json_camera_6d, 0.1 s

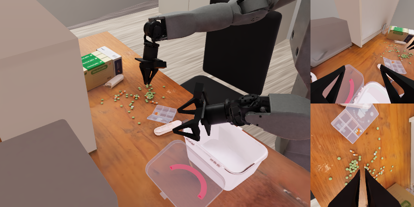R -33 -89 1240, -12 95 28, -88 2 -47, 12. L 72 50 913, -91 17 39, 22 -59 77, 90. Camera 778, 0 -79 -62
{"right": {"position": [-0.033, -0.089, 1.240], "rotation": [0.452, 0.304, -0.839, -0.884, 0.024, -0.467], "gripper": 0.012}, "left": {"position": [0.072, 0.050, 0.913], "rotation": [-0.360, -0.788, -0.499, 0.222, -0.592, 0.774], "gripper": 0.090}}

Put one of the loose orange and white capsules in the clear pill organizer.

{"right": {"position": [-0.033, -0.088, 1.240], "rotation": [0.450, 0.324, -0.832, -0.887, 0.051, -0.459], "gripper": 0.012}, "left": {"position": [0.072, 0.052, 0.911], "rotation": [-0.360, -0.788, -0.499, 0.222, -0.592, 0.774], "gripper": 0.089}}
